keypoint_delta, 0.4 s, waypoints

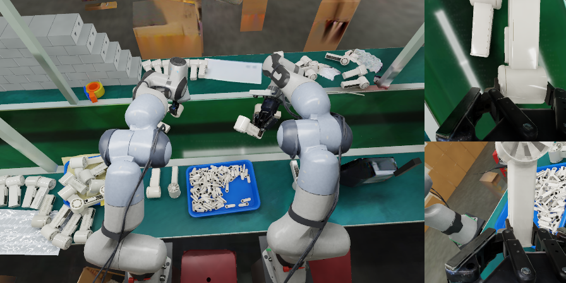R 198 959 621, -42 41 -81, -54 60 59, 26. L -197 1069 847, -14 99 3, 34 2 94, 58. Camera 1192, -1 86 52, 100 1 0

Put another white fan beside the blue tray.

R475518449477447501504419464 L501498496489500462517501536
